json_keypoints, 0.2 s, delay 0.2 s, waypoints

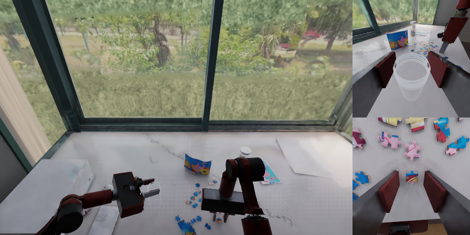R 453 -176 21, 0 0 -100, -12 -99 0, 37. L 521 92 125, 44 -84 -30, -88 -47 0, 49. Base. Camera 86 1 723, 85 0 -52, 0 -100 0
{"right": {"points": [453.0, -175.1, 141.4, 456.5, -147.4, 21.3, 449.5, -203.8, 21.6]}, "left": {"points": [467.4, 193.0, 161.8, 490.1, 75.7, 125.3, 551.3, 108.0, 125.4]}, "base": [0.0, 0.0, 0.000]}

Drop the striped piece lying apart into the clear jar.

{"right": {"points": [451.5, -174.7, 137.3, 456.1, -147.5, 17.1, 448.9, -203.6, 17.4]}, "left": {"points": [467.9, 192.1, 164.1, 495.5, 77.5, 127.1, 547.4, 104.8, 127.5]}}
